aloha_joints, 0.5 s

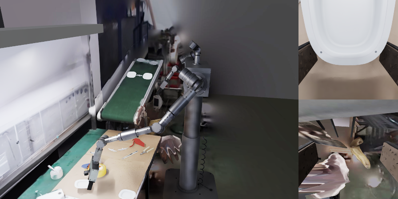R joints 65 -106 -59 -142 30 86 -8, 295 -454 324, 55 -3 -83, -3 -100 2, 78. L joints 51 84 -91 -33 -23 54 -22, 629 644 39, 29 10 -95, 34 -94 0, 77. Camera 88 1769 1053, 13 -93 -34, -99 -13 0
[0.892, 1.469, -1.583, -0.567, -0.408, 0.941, -0.383, 0.99, 1.130, -1.847, -1.035, -2.480, 0.529, 1.501, -0.143, 1.00]

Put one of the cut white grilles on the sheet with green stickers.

[0.875, 1.475, -1.581, -0.520, -0.409, 0.914, -0.367, 0.94, 1.129, -1.845, -1.027, -2.478, 0.537, 1.501, -0.145, 1.00]
